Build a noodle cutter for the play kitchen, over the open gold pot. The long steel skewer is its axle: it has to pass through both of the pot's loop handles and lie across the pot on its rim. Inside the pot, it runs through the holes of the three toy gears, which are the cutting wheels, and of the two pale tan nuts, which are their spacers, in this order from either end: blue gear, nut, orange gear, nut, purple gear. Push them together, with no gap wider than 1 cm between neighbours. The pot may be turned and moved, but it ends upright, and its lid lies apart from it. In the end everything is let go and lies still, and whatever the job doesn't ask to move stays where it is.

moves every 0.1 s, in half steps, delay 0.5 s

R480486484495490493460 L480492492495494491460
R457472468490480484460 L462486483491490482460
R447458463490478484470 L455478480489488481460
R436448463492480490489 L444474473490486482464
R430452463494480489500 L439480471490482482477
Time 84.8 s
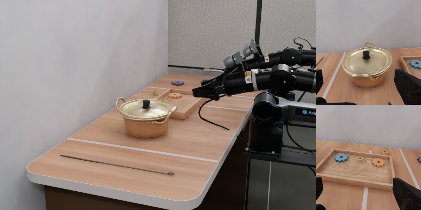C518 R557591606410534528528494596100 L529585538408523532534507594100

R448466474495488493500 L455486480493486487492
R471476489 L475488490497494497500
R489486498 L489490498
R492490501 L493490498
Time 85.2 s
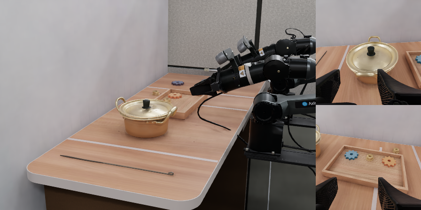C518 R552589602412544516517497599057 L525584536410535525530509595045

R494490500 L494490500
R494490500 L494490500
R494490500 L494492500
R496494499 L496494499
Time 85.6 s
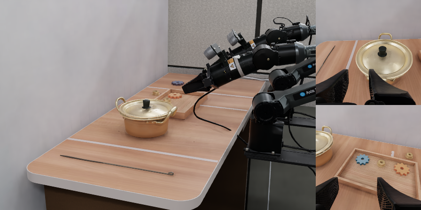C518 R545585598413549508509499600055 L519583533412543518524510597030

R497496499
hold
hold
hold
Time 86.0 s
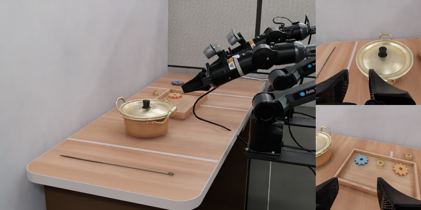C518 R545585598413549509510499600055 L518583533411543517525512596030

hold
hold
hold
hold
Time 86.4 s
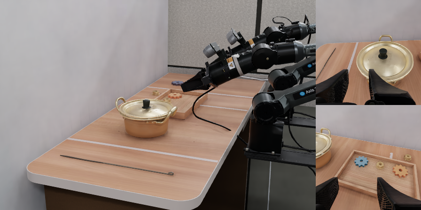C518 R544584598413548509510498600055 L518582533411542518524511596030

hold
R475494488497498492500 L475498488497494492500
R449486475495494485500 L452494477495490487500
R439482471494492483500 L441492472495488485500
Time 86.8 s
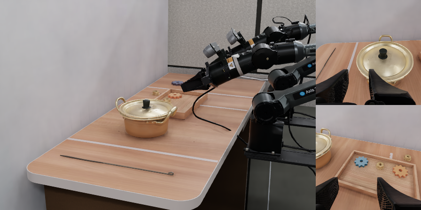C518 R544584598413548510510498599055 L518582533411542518524511596030

R437488465493490481500 L436498469494492483500
R437500459494488477500 L433508466493492479500
R442506455493488475500 L436514467492494477500
R442510450496488476500 L438520467493496475500
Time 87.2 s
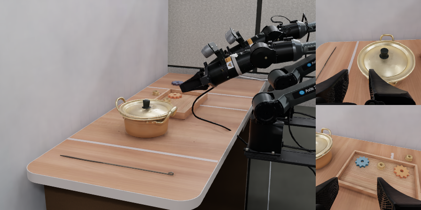C518 R542583597414550508509499600055 L516582532412545515522511597030

R444514448498488475500 L439526464495496472500
R446516449498490475500 L443532465495498472500
R448518448500492475500 L445536464496500472500
R447518446500492475500 L448540461498502469500
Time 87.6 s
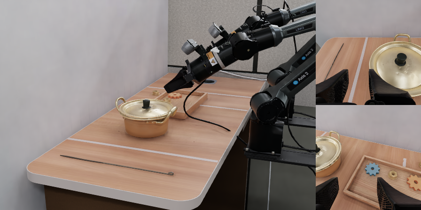C518 R530580591418558501502502600055 L505582526416554508517513598030

R450518448500492475500 L451538462498504471500
R450520448500492477500 L453540462499506473500
R450522443502492476500 L453544462501508472500
R454522446503492478500 L455542463502510474500
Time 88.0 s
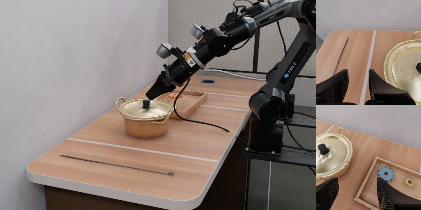C518 R519582582427568495495503600055 L493586520425566503516514598030

R454522446505490479500 L458544464503512473500
R456522446505492479500 L460544463506514475500
R461522448506492481500 L465542466507514476500
R477518466503494484500 L481530481507510483500
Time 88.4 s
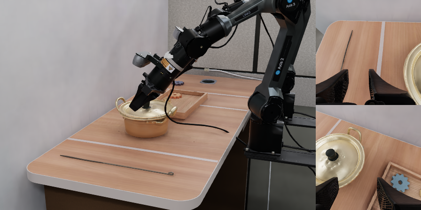C518 R509584573435576492491503600055 L483591512435576503519513597030

R484518474504494486500 L487526488505510485500
R487516475504494488500 L490524489505510485500
R487514475505496490500 L490522489506510487500
R490512478503496490500 L495520491506508487500
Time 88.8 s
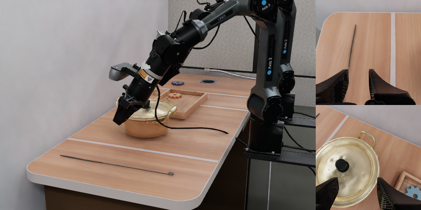C518 R499586563443582490486502599055 L474598504445583506525509596030

R494510483503496490500 L498516494505506490500
R496508489504498492500 L499514498506506492500
R499508490504498492500 L502512499506506492500
R500508489502498493500 L502512499506506492500
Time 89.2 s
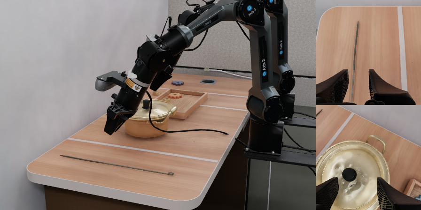C518 R494589558448585490483501598055 L470603500451587510530506595030

R499508490502498493500 L502510499506506492500
R501508491502498493500 L503508501504506492500
R505506496502498493500 L506504504504504494500
R508504499502498493500 L509502507502504495500
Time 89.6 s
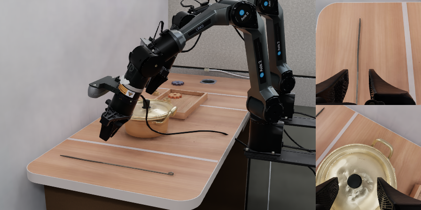C518 R491590555450586490481500598055 L467606498455588512532503595030

R509502501 L510502509502504495500
R511502500 L510500509502502495500
R511502500 L510500509502502495500
R509502501 L508500506
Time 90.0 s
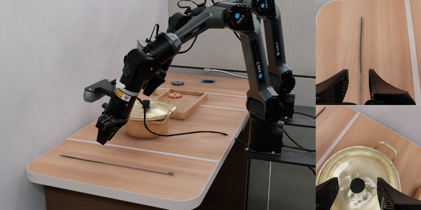C518 R489591553451587491480499598055 L466607496457589514534502594030

R504500501 L505500502
hold
hold
hold
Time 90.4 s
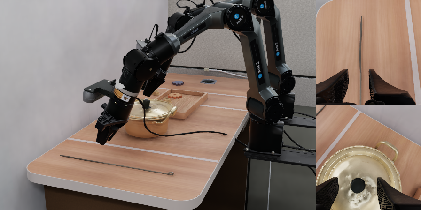C518 R490591553452588491479499598055 L466607496457589515534501594030

hold
R499506498 L501524491496500489500
R499514496 L501544485493500479500
R497518497 L502554482491500475500
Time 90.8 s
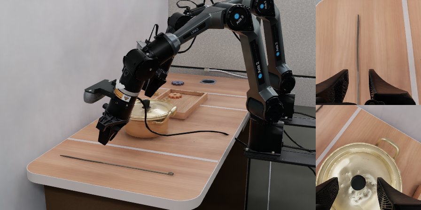C518 R490592553454588491479499598055 L467608497459590516535499594030

R497526497 L506556492491502474500
R495530498 L504548501492502477500
R497530497 L504540505493502479500
R497526499 L502534506494500483500
